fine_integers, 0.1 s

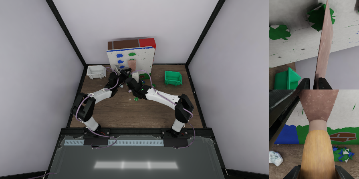R 360 11 234, 87 10 -49, 12 -99 1, 28. L 438 43 269, 80 -61 -3, -16 -25 96, 7. Camera -168 0 958, 52 1 -85, 0 -100 -1
36033,1074,23432,-26582,-1744,-15663,2810,43782,4339,26906,15993,5138,9356,738

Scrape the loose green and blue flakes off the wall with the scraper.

36289,1838,24923,-26039,-1220,-15870,0,43815,4423,28957,15833,4788,9707,420
